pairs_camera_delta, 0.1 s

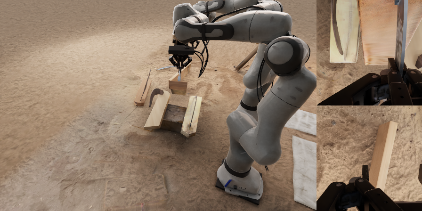R 217 -418 1453, -29 85 43, -91 -39 15, 62. L 125 -199 1085, 4 76 65, -99 -8 15, 4. Camera 943, -1 -75 -66

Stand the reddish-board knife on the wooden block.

R: position x=-3 y=-4 z=+14 rotation rx=+1.1 ry=+2.1 rz=-0.9 | L: position x=-1 y=+2 z=+0 rotation rx=+0.0 ry=+1.3 rz=+2.4 grip=-4
